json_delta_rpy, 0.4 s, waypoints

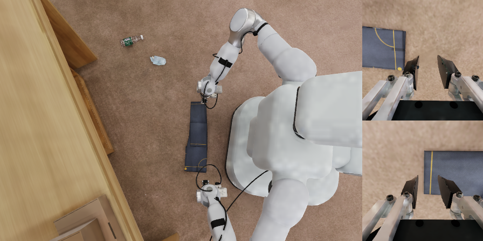R 294 -243 70, 1 1 -100, -21 98 0, 31. L 195 298 167, -1 1 -100, -21 98 1, 31. Camera 363 163 1441, 3 -17 -98, -98 -19 0

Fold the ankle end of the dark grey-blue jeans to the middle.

{"right": {"position": {"x": -2.3, "y": -2.7, "z": -49.8}, "rotation": {"roll": -0.3, "pitch": 0.2, "yaw": -0.1}}, "left": {"position": {"x": -0.3, "y": -0.1, "z": -0.1}, "grip": 0.33}}
